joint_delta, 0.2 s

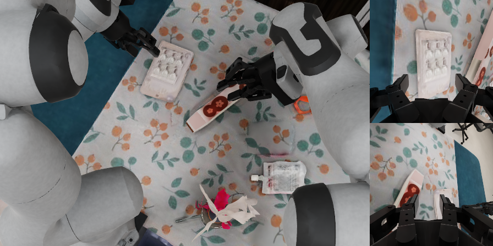R joints 35 26 -9 -114 55 111 117, 417 134 132, -48 56 -67, 0 77 64, 35. L joints 50 16 -19 -137 -37 131 6, 423 384 74, 9 -57 -81, 13 -80 58, 75. Camera 55 52 1091, 24 13 -96, 49 -87 0

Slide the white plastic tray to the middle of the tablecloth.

R512542510575463508461501 L500500500500500500500499
